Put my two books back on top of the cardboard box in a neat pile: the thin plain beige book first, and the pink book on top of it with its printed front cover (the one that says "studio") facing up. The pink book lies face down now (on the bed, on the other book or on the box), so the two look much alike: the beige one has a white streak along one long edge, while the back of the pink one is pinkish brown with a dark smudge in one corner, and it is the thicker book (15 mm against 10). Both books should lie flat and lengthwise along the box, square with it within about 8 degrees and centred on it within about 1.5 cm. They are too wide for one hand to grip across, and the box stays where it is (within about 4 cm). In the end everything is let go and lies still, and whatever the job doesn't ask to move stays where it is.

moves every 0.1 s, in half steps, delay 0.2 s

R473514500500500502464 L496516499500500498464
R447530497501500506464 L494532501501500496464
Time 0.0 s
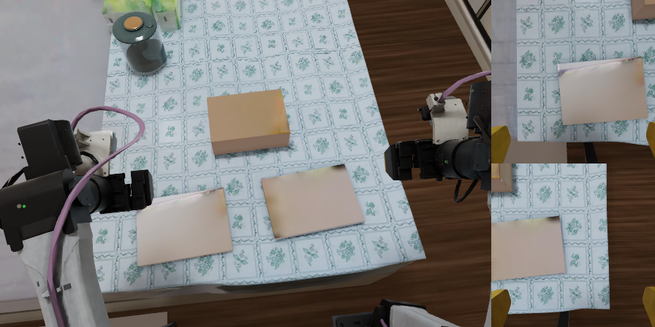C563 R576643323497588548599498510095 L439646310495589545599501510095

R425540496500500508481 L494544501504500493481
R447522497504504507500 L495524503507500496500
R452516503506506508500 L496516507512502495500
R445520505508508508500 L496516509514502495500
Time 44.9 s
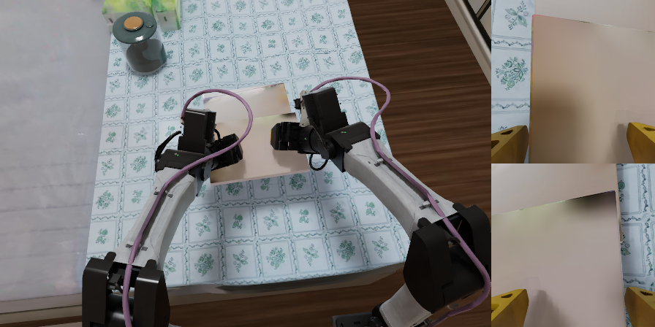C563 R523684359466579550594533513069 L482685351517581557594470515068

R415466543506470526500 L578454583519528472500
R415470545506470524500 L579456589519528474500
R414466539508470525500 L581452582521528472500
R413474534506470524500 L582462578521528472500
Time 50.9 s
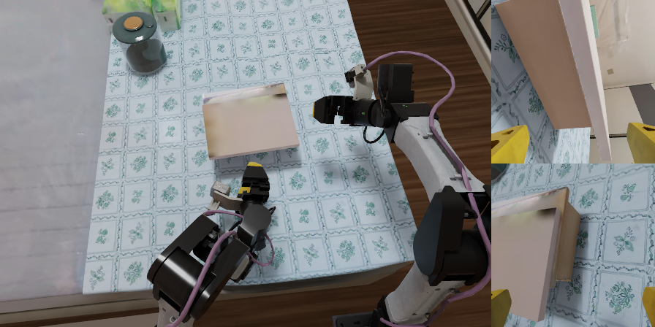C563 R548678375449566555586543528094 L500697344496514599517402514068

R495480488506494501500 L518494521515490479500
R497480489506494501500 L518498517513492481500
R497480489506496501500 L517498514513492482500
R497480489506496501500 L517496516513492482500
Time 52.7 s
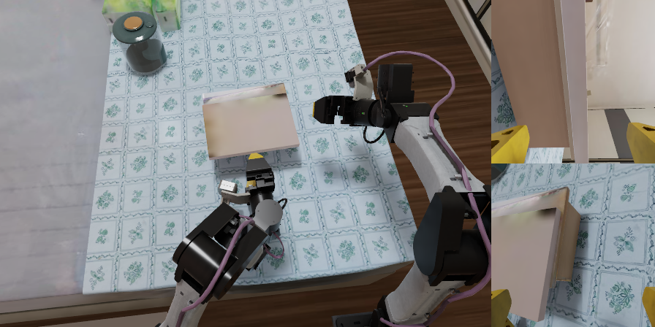C563 R548678375449566555586543528094 L502696349484503599501400503068

R499480487506496501500 L510502500
R499482489506496501500 L506500499
R497488489504496501500
R496492491503496503500
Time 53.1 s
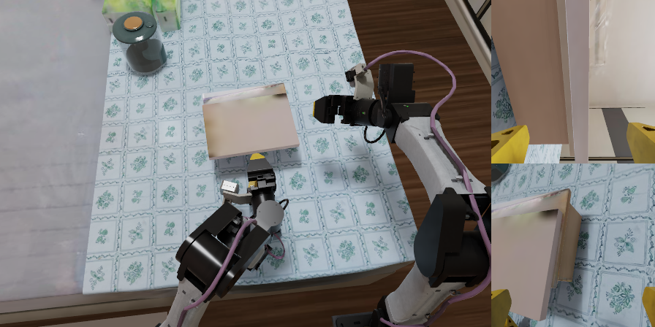C563 R548676375449565556586542529094 L503696349485502599499400502068

R496492491 L504502501
R498490491
R496490493
R498490493
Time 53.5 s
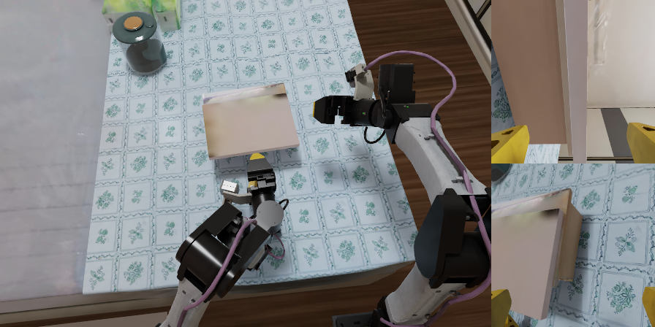C563 R548677375449565556586543529094 L503696349485502599499400502068

R496490493
R498490491
R496490491
R498490491
R498490493
R498488493
R496488493 L498500518
R496488493 L495502536
R498488493 L491502551501498502500
R498488493 L486508556
R498488493 L483514551497498505500
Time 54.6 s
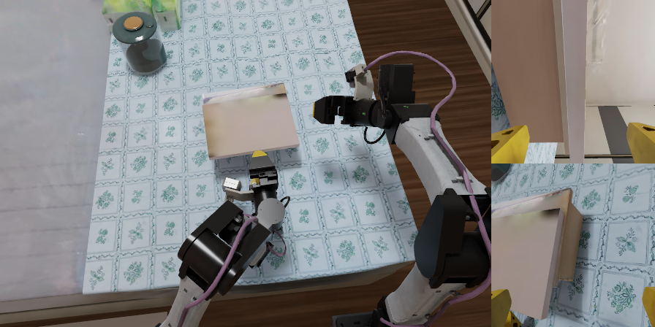C563 R548677375448565556585543529094 L504695352486500599497400500068

R498488493 L487516546496500507500
R498488493 L489514534494500507460
R498490493 L492514525494500509460
R499494496 L493512513494500509460
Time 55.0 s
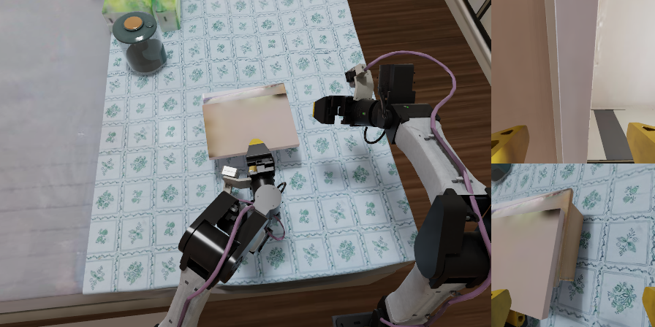C563 R548676374448565556585543529094 L503695360485498599496400497058

L494512509494500507472
L493508504494500507484
L493502504498500501487
L490494506498500500487
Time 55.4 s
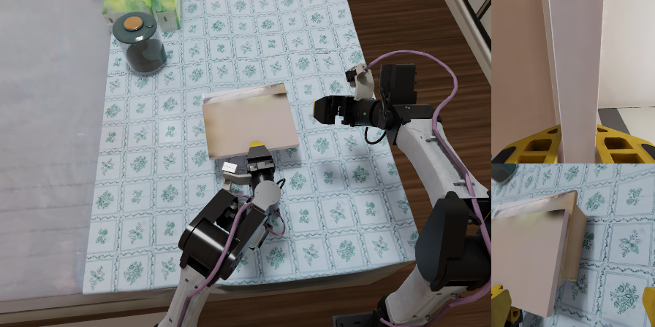C563 R547675374447564556585543531094 L503695362486499599499400499015

L493484504498500500487
L493474504500500498490
L493464504
L493454504503500497490
L493446504505500495490
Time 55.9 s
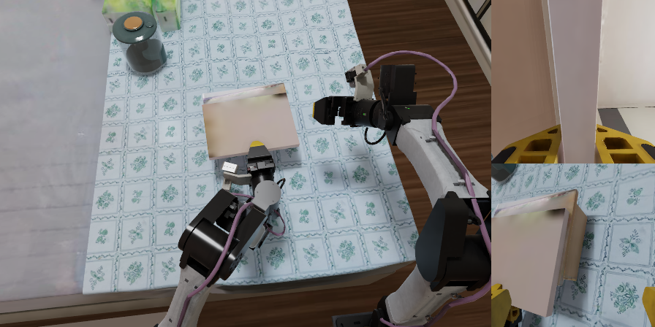C563 R547675374447564556585543531094 L503695362486499599499400499015

L491436504507500496490
L491426504510500494490
L491420504512500495490
L491416502514498493490
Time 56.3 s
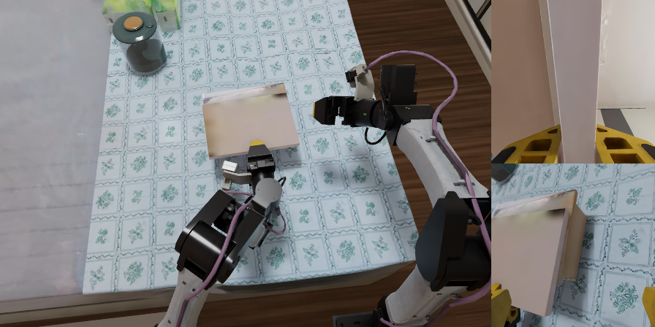C563 R548675374447564556585543531094 L503695362486502599499400502015

L491416502516498494490
L491416502516498492490
L491418502518498492490
L491420502519498490490
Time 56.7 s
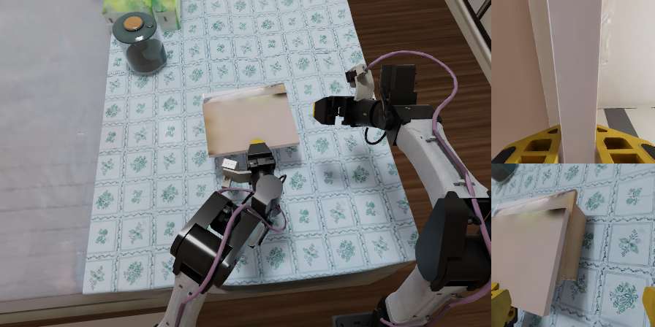C563 R548675374447564556585543531094 L503694362486504599500400504015

L491420502519498490490
L491420502519498490490
L491420502519498490490
L491420502519498490490
L491420502519498490490
L491422502521498491490
